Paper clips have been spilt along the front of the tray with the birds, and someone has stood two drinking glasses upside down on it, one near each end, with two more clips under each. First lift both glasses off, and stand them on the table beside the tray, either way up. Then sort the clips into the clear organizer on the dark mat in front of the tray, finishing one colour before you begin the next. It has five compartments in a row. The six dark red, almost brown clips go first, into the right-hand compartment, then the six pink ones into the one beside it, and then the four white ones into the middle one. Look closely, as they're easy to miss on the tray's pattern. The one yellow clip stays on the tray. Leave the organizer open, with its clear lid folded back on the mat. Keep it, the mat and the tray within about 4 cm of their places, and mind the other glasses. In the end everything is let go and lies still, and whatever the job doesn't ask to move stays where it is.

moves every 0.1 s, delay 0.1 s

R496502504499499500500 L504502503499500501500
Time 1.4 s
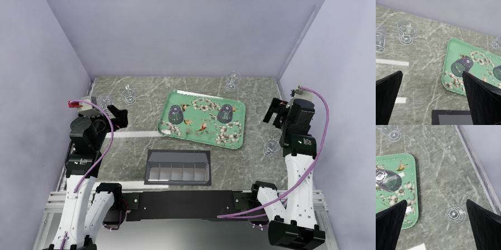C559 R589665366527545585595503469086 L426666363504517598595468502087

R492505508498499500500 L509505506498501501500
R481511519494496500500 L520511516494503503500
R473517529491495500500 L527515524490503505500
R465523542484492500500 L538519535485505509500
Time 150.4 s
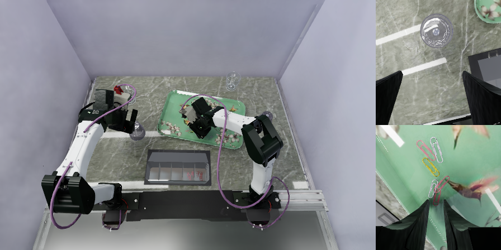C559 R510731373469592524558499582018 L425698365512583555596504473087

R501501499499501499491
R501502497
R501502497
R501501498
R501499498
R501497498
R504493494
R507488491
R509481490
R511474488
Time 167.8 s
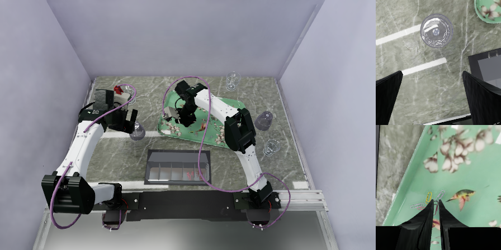C559 R493721377462592488468499595006 L425698365512583555596504473087

R500502500
hold
hold
hold
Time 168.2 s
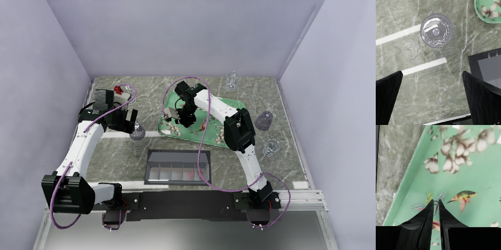C559 R493722377463592487468500595006 L425698365512583555596504473087

R500498494
R500496487
R500492474500509500500
R501486464501518500500
R496473457504536502500
R491464460508549503500
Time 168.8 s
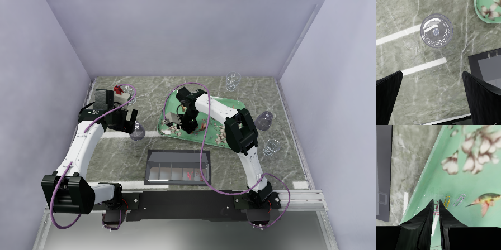C559 R496725368466593485477507597006 L425698365512583555596504473087

R492466466510562502500
R494472472509571502500
R498479475508576501500
R501483475507579501500
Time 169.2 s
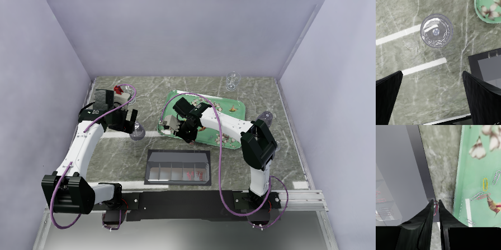C559 R494717354466594506525503597006 L425698365512583555596504473087

R504482474507580501500
R506481473508579502500
R511481471508574501500
R516483468507569500500
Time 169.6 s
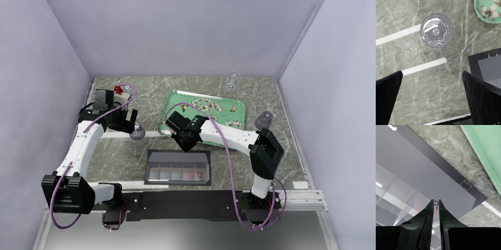C559 R492713344479594527580500560006 L425698365512583555596504473087

R519484468507559499500
R518482469508550499500
R514482472509535500500
R511484474509523501500
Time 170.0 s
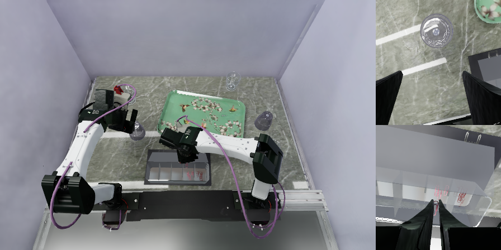C559 R495712332499595531599496515006 L425698365512583555596504473087

R510494482509514501500
R510503488509510501500
R511519497508507500500
R510530503508505499500
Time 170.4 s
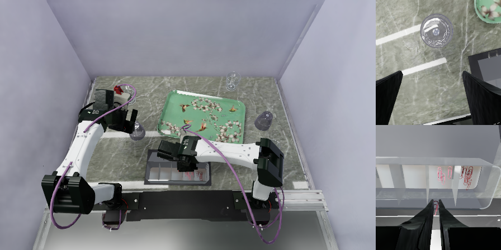C559 R496712323503595532600496502006 L425698365512583555596504473087

R504530508509504501500
R499526510509503502500
R498520510509502502500
R501519509508501500500
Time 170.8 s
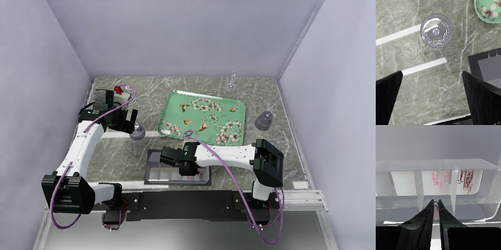C559 R498720323503595532600497499006 L425698365512583555596504473087

R502512509508501500500
R502507509508501500500
R503504508508501499500
R504503508508501498500
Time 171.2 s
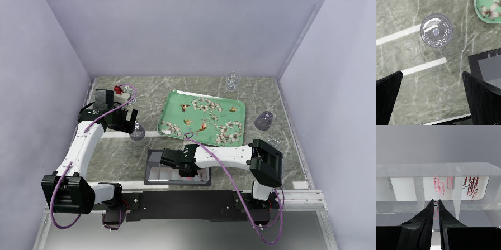C559 R497724323502594533600498499006 L425698365512583555596504473087

R505503508508501498500
R506503508508501498500
R506502507507501498500
R504500506505501498500
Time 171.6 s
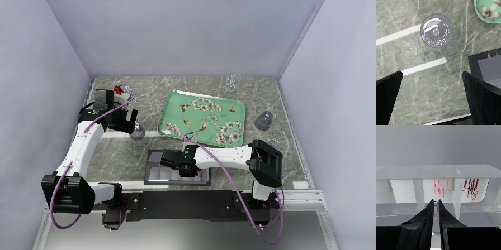C559 R497724323503593535600498499006 L425698365512583555596504473087

R501498505504501499500
R500498503
R500498501
hold
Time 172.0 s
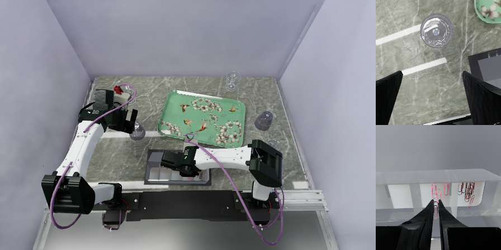C559 R498724325504592539600496497006 L425698365512583555596504473087

hold
hold
R499499499499499500514
R499498499499499500508
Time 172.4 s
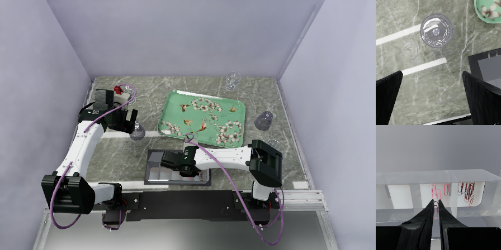C559 R498724325504592540600496497007 L425698365512583555596504473087

R499493500499499501506
R499487500
R498474500
R498461501
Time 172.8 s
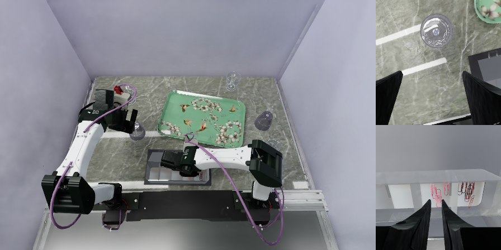C559 R498723325504592540600496497014 L425698365512583555596504473087

R501457508
R506459513
R512473527499496499500
R515484539498495498500
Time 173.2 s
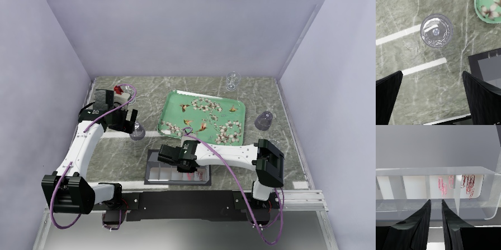C559 R496713327502591541600499498014 L425698365512583555596504473087

R516497555498491499500
R514504566498487500500
R509510573498483502500
R504515576498480503500
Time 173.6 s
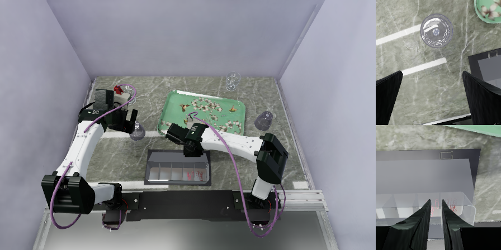C559 R503712345505591540600495500014 L425698365512583555596504473087

R499518572498479503500
R495514570500478504500
R493510563501480506500
R493508559501483506500
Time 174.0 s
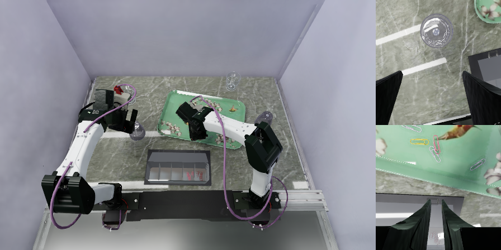C559 R508719367503593537599492511014 L425698365512583555596504473087

R493510549501486506500
R492513543501488506500
R493516529501490506500
R492517519502493506500
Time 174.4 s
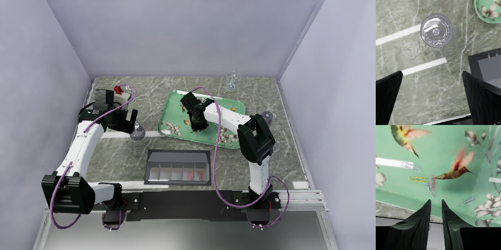C559 R509724380499593537598493521014 L425698365512583555596504473087

R490512512502494506500
R491510508502496505500
R493509505500497504500
R495509503500497504500
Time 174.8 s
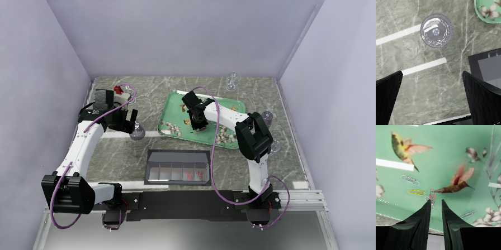C559 R508726383496592538597495524014 L425698365512583555596504473087

R496508502499497503500
R496506502499497504500
R496505502499498504500
R496505502499498504500
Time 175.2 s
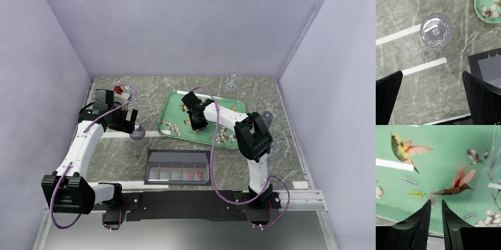C559 R508727383495592538597495524014 L425698365512583555596504473087

R496505501499498503500
R498505500
R499503500
R501501501
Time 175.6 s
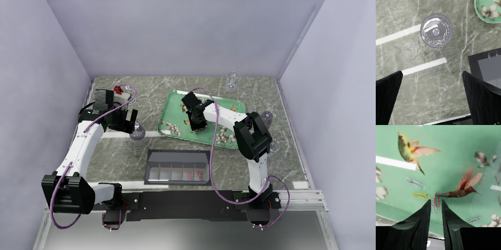C559 R506728383492592537596498527014 L425698365512583555596504473087

hold
hold
hold
hold
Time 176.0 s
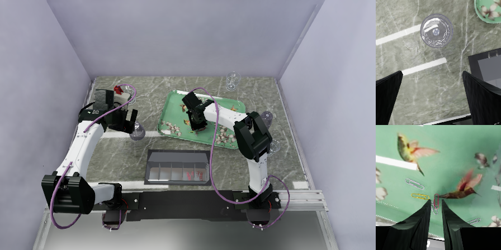C559 R506729384491592537596498527014 L425698365512583555596504473087

hold
R501502499
R501505499501499500500
R501507499
R500508499
R498505502
R498504503
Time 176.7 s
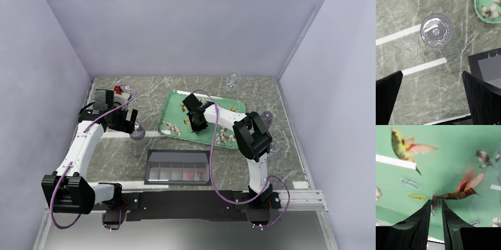C559 R507731383492593537596498527014 L425698365512583555596504473087

R498503502
R499503501
R499502500
R500502499
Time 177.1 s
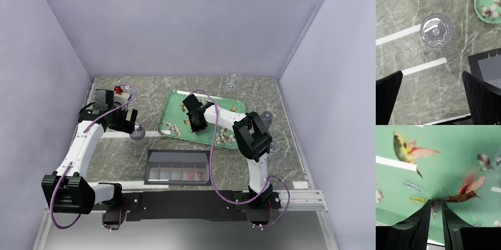C559 R506731383491592538596498527014 L425698365512583555596504473087

hold
hold
R500501500500500499491
R500501500500500499491
R500501500500501499495
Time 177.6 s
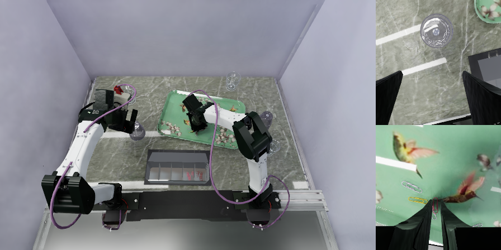C559 R506732383491592538596498527008 L425698365512583555596504473087

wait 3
R501499500499501500506
R501496500
R500491505
R498487508
R498480505
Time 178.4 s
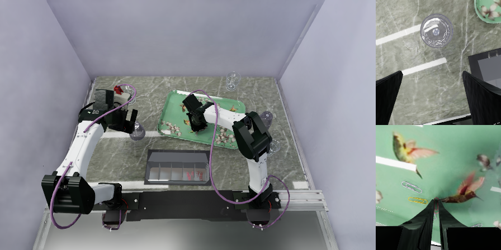C559 R506732384491592538596498527005 L425698365512583555596504473087

R499473501
R501470495
R501468492
R500467494
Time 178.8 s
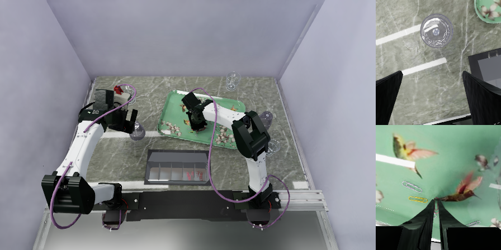C559 R507731383494593535596496527005 L425698365512583555596504473087

R499465497504500503500
R498466500505500504500
R497469502505500504500
R497472502504500503500
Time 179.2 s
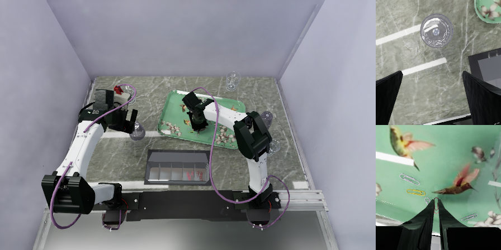C559 R508728382494594534596496527005 L425698365512583555596504473087

R497475501504500503500
R497475501504500503500
R496476503504500503500
R496481503504500503500
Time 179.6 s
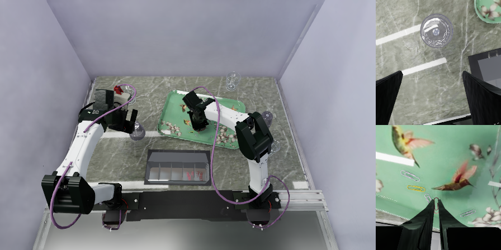C559 R508725382493593535596497527005 L425698365512583555596504473087

R497490502
R499500499
R500505499
R500506499
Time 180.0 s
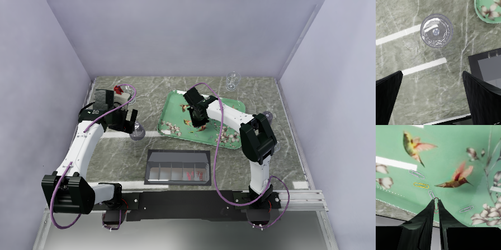C559 R507720383491592539596498527005 L425698365512583555596504473087

R500506499
R500506499
R500506499
R500505499
R500505499
R501505499
R501505499
R501505499
R501505499
R501505499
R501504499
R500502500
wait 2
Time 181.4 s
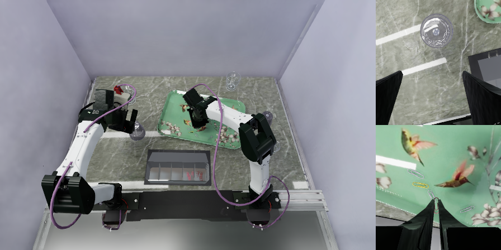C559 R507722382492592538596498527005 L425698365512583555596504473087

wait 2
R498497495
R497495488
R493490468500503500500
R491482452500505501500
R488470434502512502500
